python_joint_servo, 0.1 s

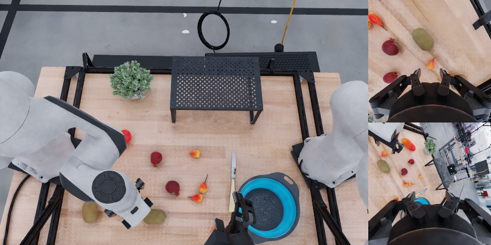R joints 9 1 21 -123 -33 85 36, -197 -101 295, 76 5 -65, 61 -41 68, 85. L joints 13 -3 -25 -167 0 159 -31, -148 183 73, 6 6 -100, -72 69 0, 56. Camera -284 -5 1027, 39 2 -92, 2 -100 -1
right.servo_j([0.158, 0.022, 0.358, -2.149, -0.581, 1.488, 0.630])
right.gripper.move(0.085)
left.servo_j([0.224, -0.057, -0.441, -2.921, 0.008, 2.780, -0.544])
left.gripper.move(0.056)

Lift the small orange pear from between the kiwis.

right.servo_j([0.164, 0.053, 0.362, -2.126, -0.605, 1.460, 0.620])
left.servo_j([0.235, -0.019, -0.443, -2.908, 0.046, 2.791, -0.584])
